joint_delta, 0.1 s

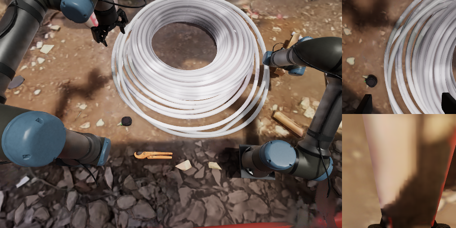R joints -100 -142 -96 -7 83 194, 701 -731 45, 38 -17 -91, 44 90 1, 46. L joints -99 -83 -96 -93 90 -57, 412 244 478, 0 1 -100, 74 -67 -1, 88. Camera -168 -13 1194, 35 0 -94, 6 -100 2

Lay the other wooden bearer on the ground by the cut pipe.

R500482507507499500461
